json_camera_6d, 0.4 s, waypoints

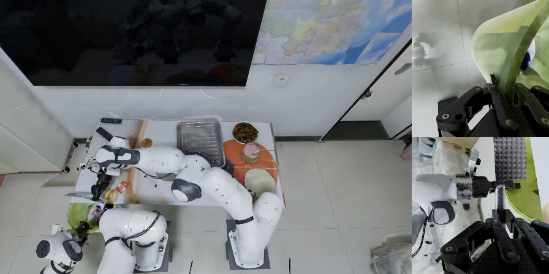R -568 315 1125, -41 91 8, 10 -4 99, 17. L -665 534 1243, 4 19 98, 4 -98 18, 20. Camera 1797, 2 -53 -85
{"right": {"position": [-0.568, 0.315, 1.125], "rotation": [-0.905, -0.419, 0.075, 0.102, -0.043, 0.994], "gripper": 0.017}, "left": {"position": [-0.665, 0.534, 1.243], "rotation": [-0.998, -0.035, 0.044, 0.042, -0.982, 0.185], "gripper": 0.020}}

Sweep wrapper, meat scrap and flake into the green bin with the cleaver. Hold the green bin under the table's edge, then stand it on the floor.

{"right": {"position": [-0.550, 0.285, 1.144], "rotation": [-0.882, -0.453, 0.127, 0.144, -0.003, 0.990], "gripper": 0.000}, "left": {"position": [-0.665, 0.534, 1.243], "rotation": [-0.998, -0.035, 0.044, 0.042, -0.982, 0.184], "gripper": 0.000}}
